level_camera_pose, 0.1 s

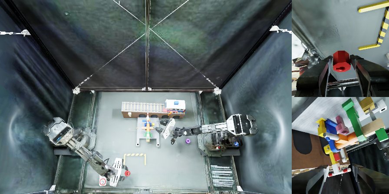R 73 1083 316, -78 53 33, -53 -29 -79, 41. L -119 1130 19, 42 91 -4, 17 -4 98, 30. Camera 1228, 0 90 44, 100 0 0
R518771329422553533447471421041 L470783255542591496517496598030

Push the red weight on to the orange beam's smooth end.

R520769328422557527445460426042 L474779261549587502506495600017
